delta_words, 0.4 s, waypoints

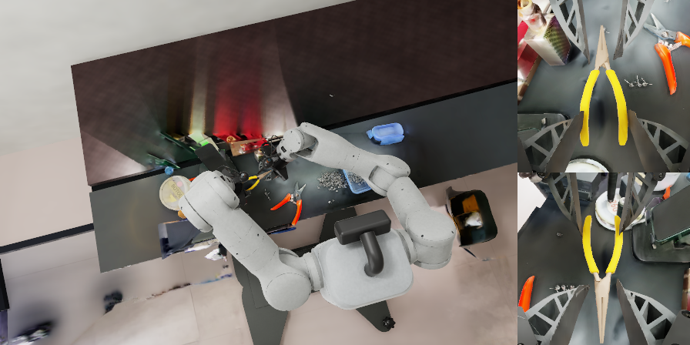R 7 1324 337, -49 82 -29, -52 0 86, 35. L -54 1325 299, 39 89 24, 52 0 -85, 49. Camera 1413, 0 97 25, 100 0 0

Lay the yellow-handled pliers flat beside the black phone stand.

R right 4 up 12 away 2 tipaway 0 open 1 L right 1 down 15 close 13
